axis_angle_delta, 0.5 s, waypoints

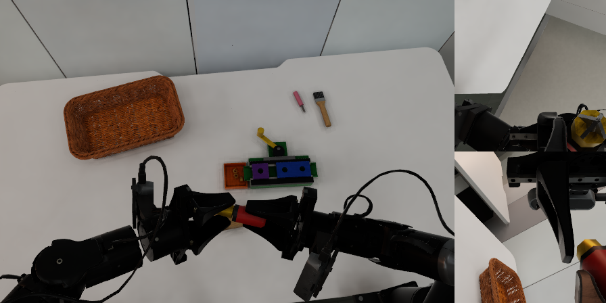R 180 -20 322, 37 93 0, 47 -19 86, 26. L 192 25 331, 28 -89 -37, 48 -21 86, 40. Camera 76 34 846, 38 -6 -92, -14 -99 0

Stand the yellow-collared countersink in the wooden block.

right position: 0.1 -0.1 -0.1; rotation: -0.61 -0.14 -0.78 0.4; gripper: 0.0
left position: 0.2 0.0 -0.5; rotation: 0.45 0.85 0.28 0.6; gripper: 0.0
